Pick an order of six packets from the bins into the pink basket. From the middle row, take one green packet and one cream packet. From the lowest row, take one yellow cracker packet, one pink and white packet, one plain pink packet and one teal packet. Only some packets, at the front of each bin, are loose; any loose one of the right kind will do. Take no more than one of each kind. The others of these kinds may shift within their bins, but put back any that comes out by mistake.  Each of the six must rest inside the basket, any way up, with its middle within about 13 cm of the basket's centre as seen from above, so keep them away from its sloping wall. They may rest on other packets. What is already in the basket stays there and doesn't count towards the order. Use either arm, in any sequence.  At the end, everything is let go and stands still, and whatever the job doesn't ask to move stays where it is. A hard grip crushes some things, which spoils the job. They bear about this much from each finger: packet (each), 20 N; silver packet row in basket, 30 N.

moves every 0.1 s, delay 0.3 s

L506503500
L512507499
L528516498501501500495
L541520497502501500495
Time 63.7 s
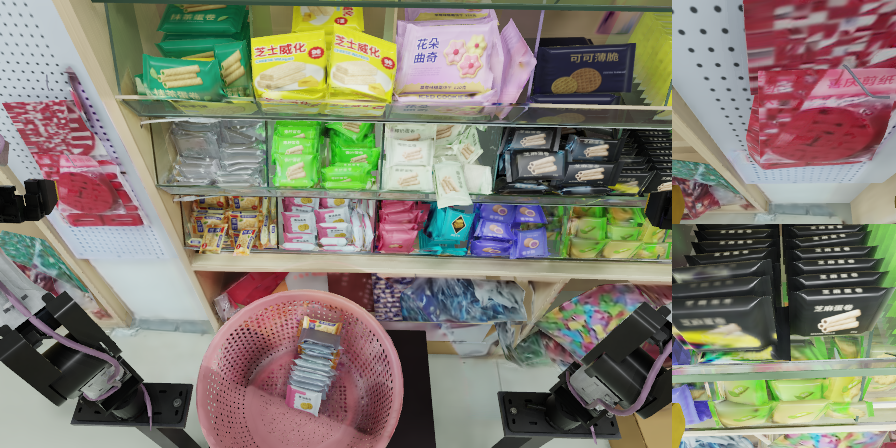C554 R644661383503555583600500497094 L360659389499553585600502500094

L557528496503501500491
L565531496504500500493
L568536496504498500491
L564536497505496499494
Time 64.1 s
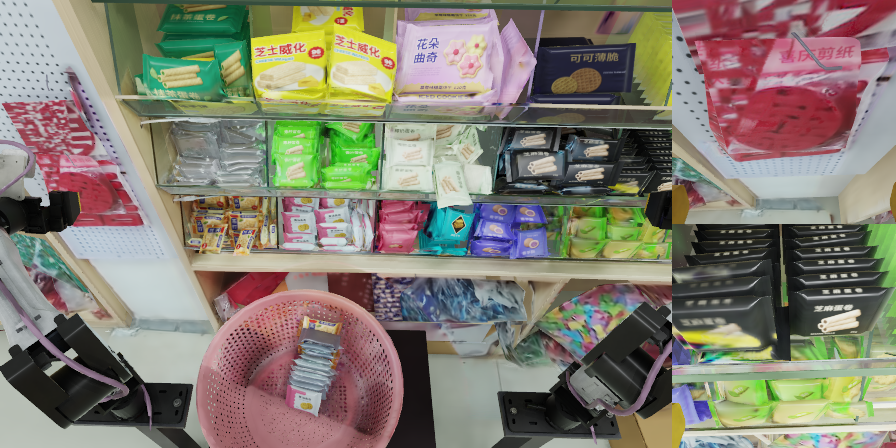C554 R644661383503555583600500497094 L371666387503554584600500496089

L556533499505492499491
L550530501506489499494
L548530503506487498491
L546529503507485497493
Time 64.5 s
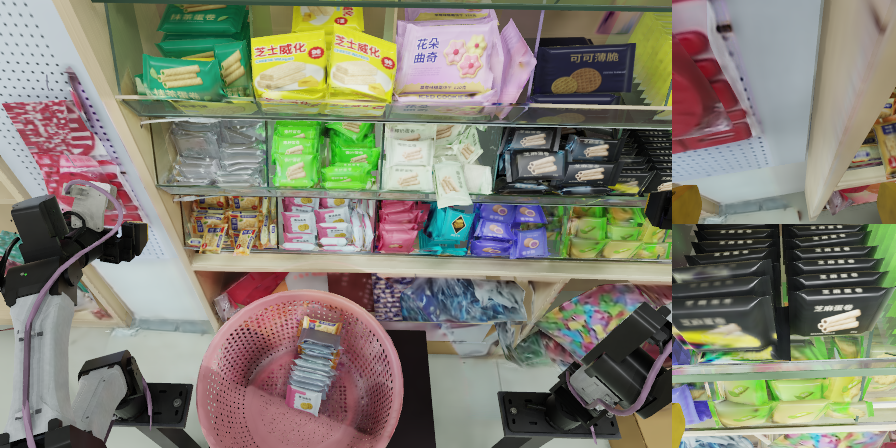C554 R644661383503555583600500497094 L401681383513553584599501484077

L548528504509483496485
L551529507510483496488
L546524508510483495494
L540516510512484492500
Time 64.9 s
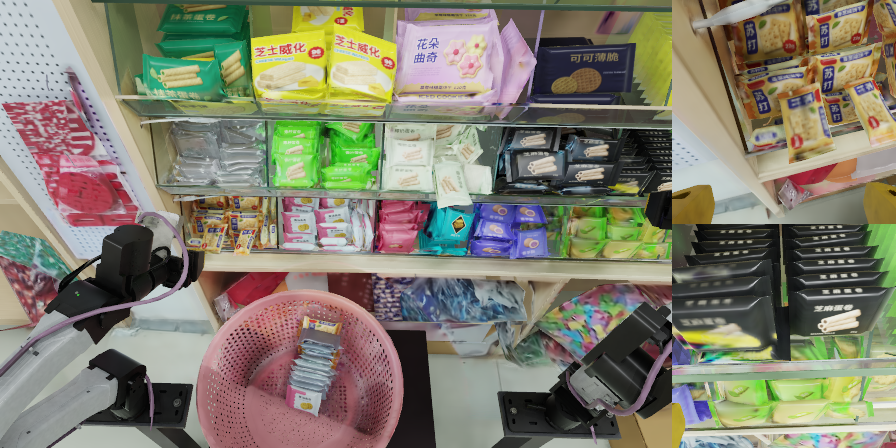C554 R644661383503555583600500497094 L425696380519555582597502476064

L526502511512486490500
L518495510512489489500
L507490508509491491500
L502492506507493494500
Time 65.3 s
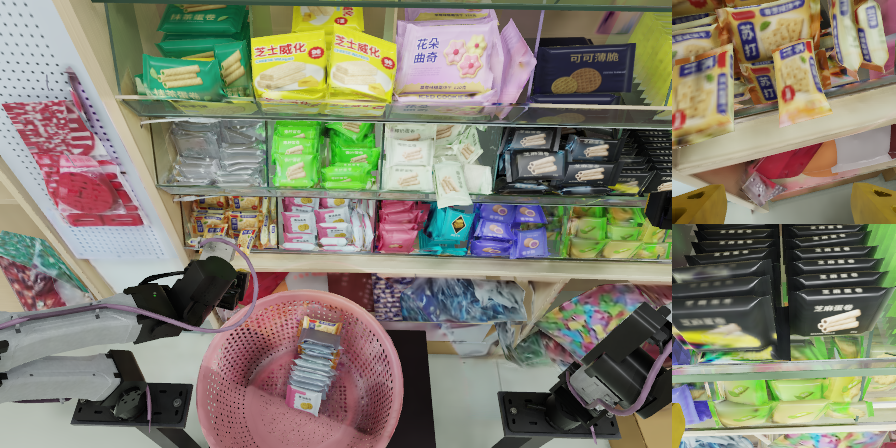C554 R644661383503555583600500497094 L443711378513556582598506481055

L498493504505495497500
L497495503503496499500
L497497502502497500500
L497498501502497500500
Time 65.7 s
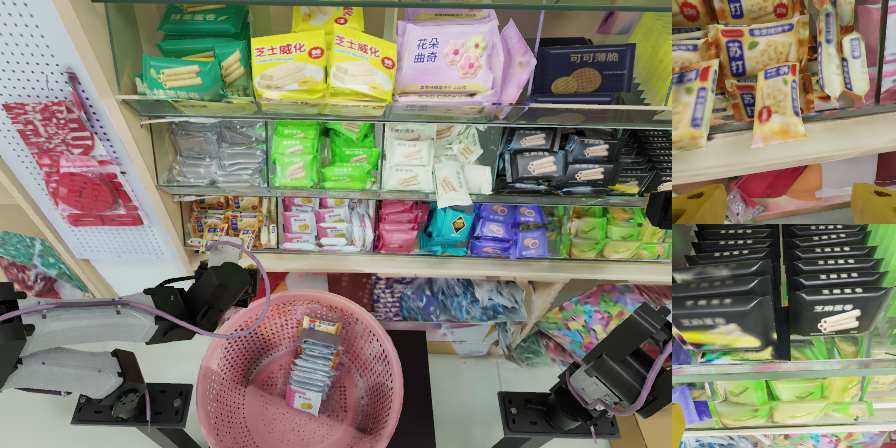C554 R644661383503555583600500497094 L447710380512549586599500487055

L497498501
L498499501
hold
hold
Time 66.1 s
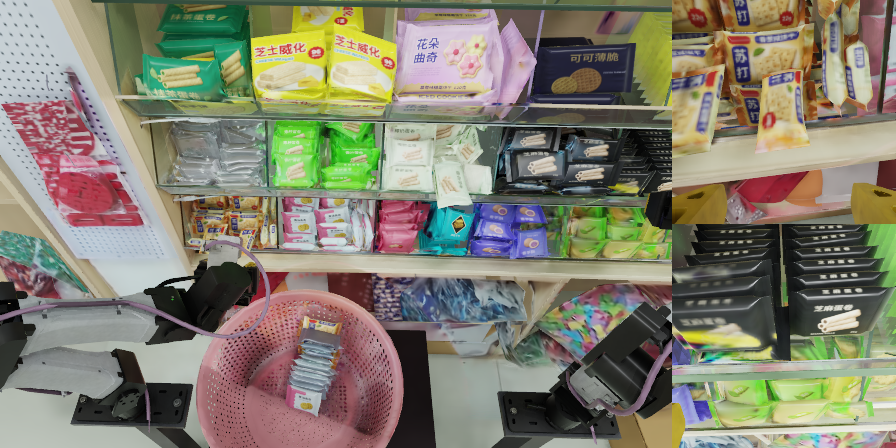C554 R644661383503555583600500497094 L447709380510548587599499489055

hold
hold
R494503500 L500502502498500501500
R489505500501500501500 L501502505496500501500
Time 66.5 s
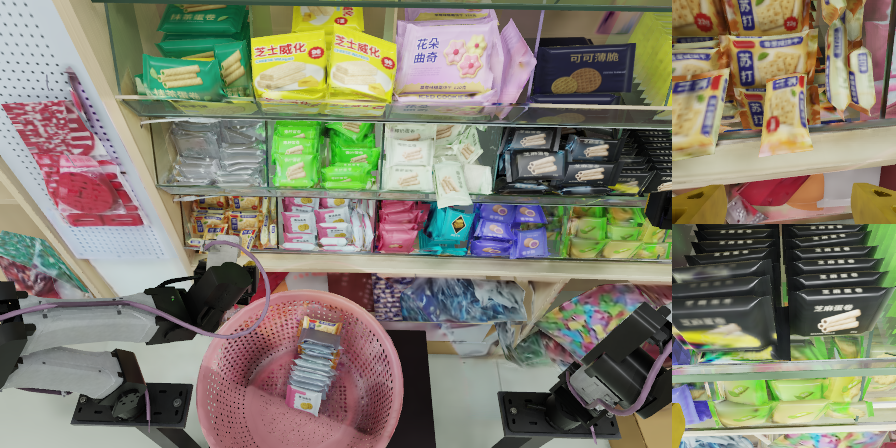C554 R644661383503555583600500497094 L446708381509547588600499490055

R473513499502500502500 L502504512491501501500
R458517498504501503500 L504503518487501500500
R441522498506501504500 L507505522487502499500
R434524498508503505500 L510509521487504500500
R431526499509505506495 L509514517489505501500
R434527501509508508495 L509513515492506500500
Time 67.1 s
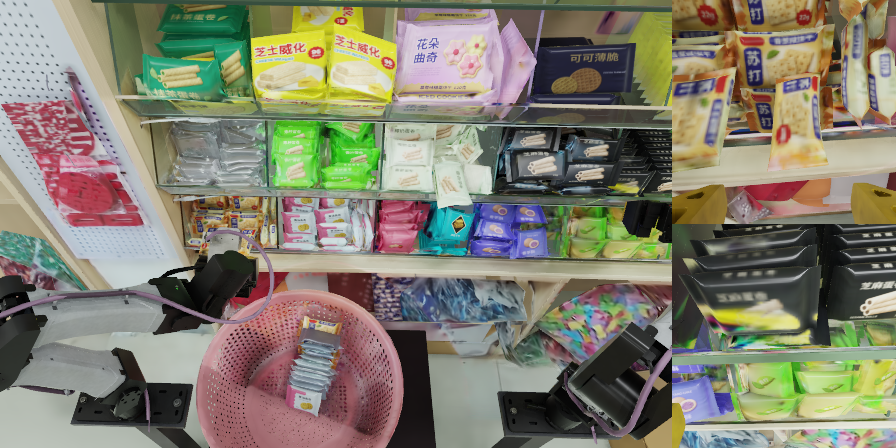C554 R634667383499555583600502499094 L445710385505552585600500494055

R442525503510511508494 L509508512496506499500
R450522505510514508495 L510504512498505498500
R455521507511517509494 L510499509500505498495
R456520507511518509494 L509496507500504498495
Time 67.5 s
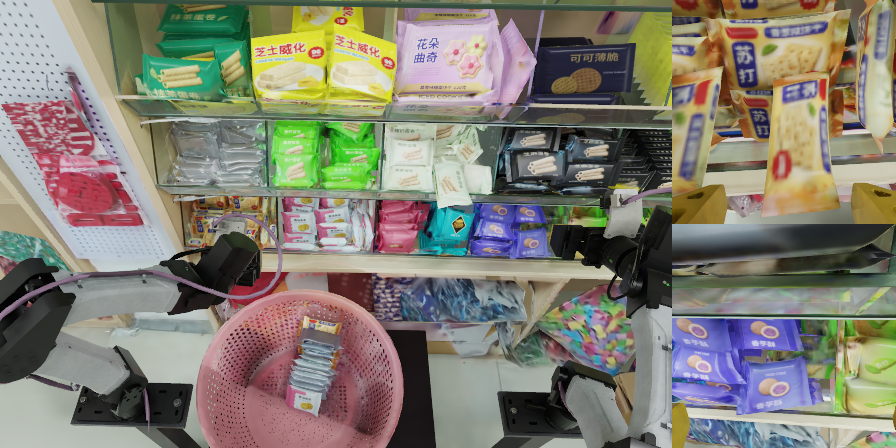C554 R604679381489551585599507509090 L446715391504561579600501494055

R453518508513519511494 L509493506501504498494
R450517510514520512495 L508494506501503498494
R455513511515519513500 L507494505501503498494
R462506511515518514500 L506495505500503498494
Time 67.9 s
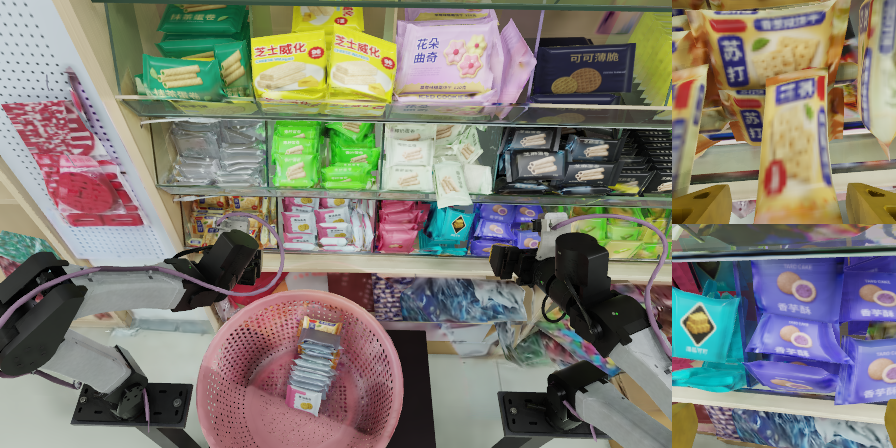C554 R579692379483548586599511513082 L446717392505562578600501492050

R476494511515517515500 L506495505500503499494
R484485510514514515500 L506495504500502499494
R494483508511511512500 L506495504500502499494
R500485506508508509500 L504497502500502499494
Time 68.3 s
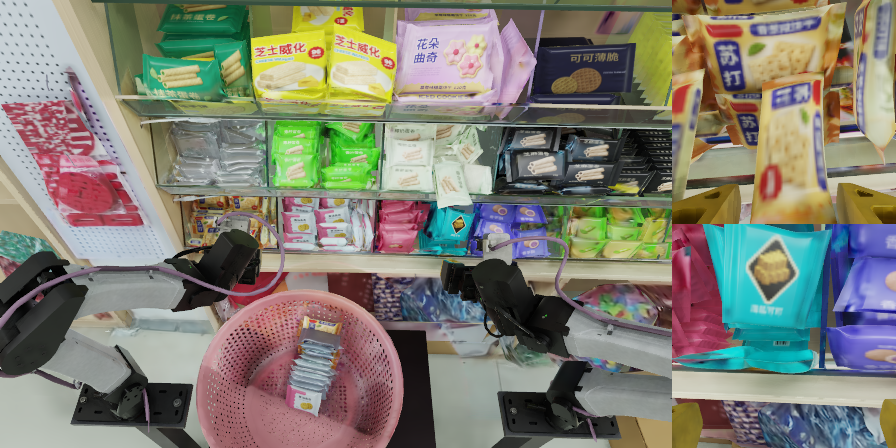C554 R561705380488545588599511507079 L447717392506562578600500492041

R502487505506506506500 L501500501500501500494
R502490503505504504500 L500501500499500500494
R502493502504503503500 L500501500500500500494
R502494501503503502500 L500501500500500500494
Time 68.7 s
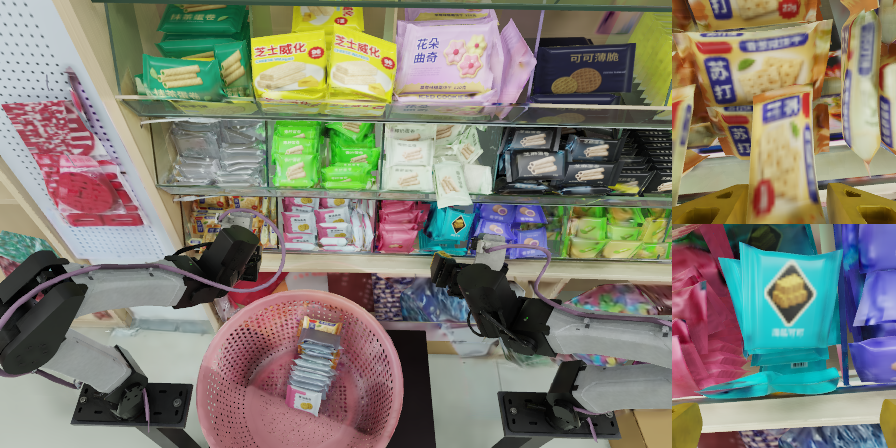C554 R558703382492537592598519501079 L448715394508561579600499490033

R502497501502502502500 L500501500500500500495
L500501500500500500507
hold
L500501501
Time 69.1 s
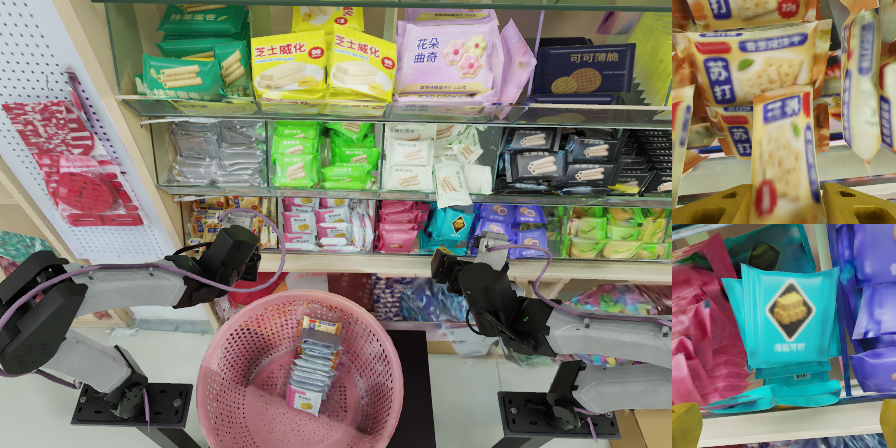C554 R558701382493534594598521499079 L448716394508561578599499490030

R501502499 L500498499
R501502499 L500494497
L500486488
L500479480
